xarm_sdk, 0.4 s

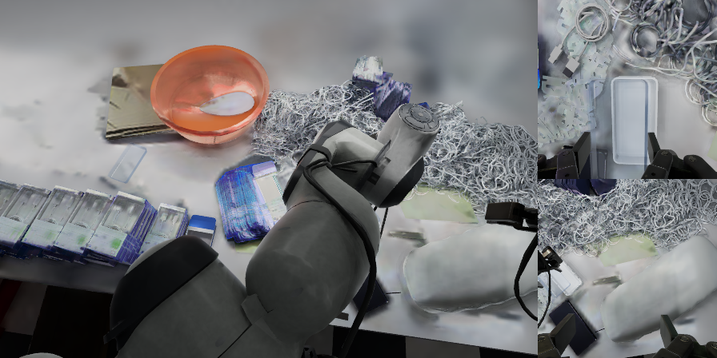R 399 -361 345, 33 -6 -94, -17 -98 0, 88. L 518 -154 91, -3 4 -100, 57 -82 -5, 63. Camera 152 30 898, 46 6 -89, 12 -99 0
right.set_servo_cartesian([399.4, -360.5, 345.4, -179.8, -19.6, -10.0])
right.set_gripper_position(849)
left.set_servo_cartesian([517.6, -154.3, 91.3, -177.2, 0.0, 34.5])
left.set_gripper_position(607)

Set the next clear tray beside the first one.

right.set_servo_cartesian([399.5, -360.6, 345.4, -179.9, -19.6, -9.9])
right.set_gripper_position(845)
left.set_servo_cartesian([528.3, -89.7, 111.1, -179.9, 0.0, 27.6])
left.set_gripper_position(605)
